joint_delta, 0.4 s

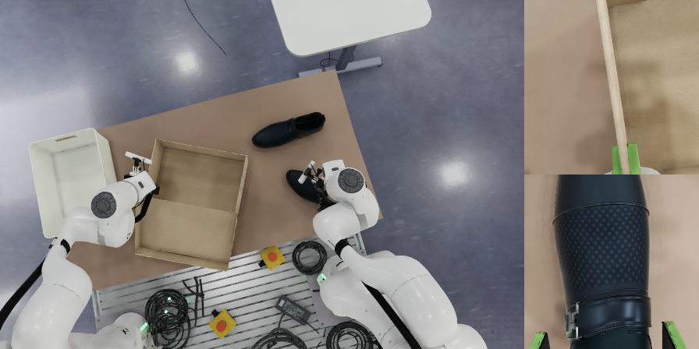R joints 10 -46 -15 -172 -13 128 -35, 284 -420 83, 0 1 -100, 70 -72 -1, 88. L joints -19 -8 -6 -144 1 157 2, 482 180 91, 28 -13 -95, -42 -91 0, 7. Camera 199 -155 1445, 15 -4 -99, -25 -97 0

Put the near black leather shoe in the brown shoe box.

R496540494483490558502499 L500500500500500500500493
